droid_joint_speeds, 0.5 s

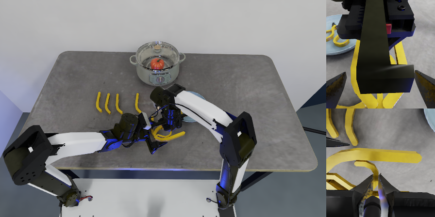R joints 41 102 87 -74 2 22, 253 -85 112, -1 -1 -100, 37 -93 0, 6. L joints -49 88 39 19 17 11, 237 -45 108, 30 -81 -50, -93 -36 2, 88. Camera -151 -42 852, 57 -1 -82, 0 -100 2

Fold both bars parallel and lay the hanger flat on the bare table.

[-0.49, -0.27, -0.74, 0.45, 0.00, -1.13, 1.00, 0.34, -0.09, 0.22, -0.79, -0.03, 1.27, 0.22]
